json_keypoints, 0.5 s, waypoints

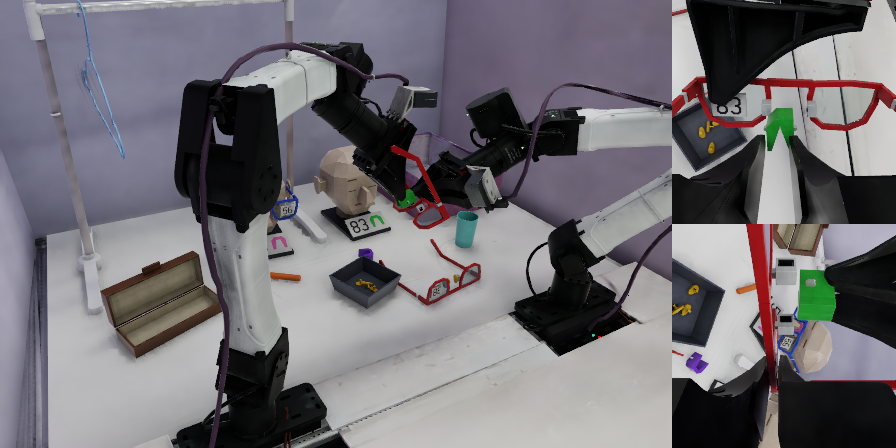R 167 -57 228, 16 87 -46, 25 42 87, 4. L 142 -8 266, -27 -70 -66, -96 17 21, 19. Camera -466 417 610, 78 -39 -49, -45 -89 1
{"right": {"points": [148.1, -161.9, 283.1, 163.8, -62.1, 217.3, 169.9, -52.0, 238.4]}, "left": {"points": [174.1, 76.3, 345.2, 123.3, -4.7, 270.1, 160.9, -11.2, 261.8]}}

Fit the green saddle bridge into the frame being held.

{"right": {"points": [147.9, -161.5, 282.7, 164.7, -61.0, 218.4, 169.8, -52.7, 235.9]}, "left": {"points": [171.6, 78.8, 351.6, 128.1, -6.0, 278.1, 147.2, -9.8, 273.8]}}
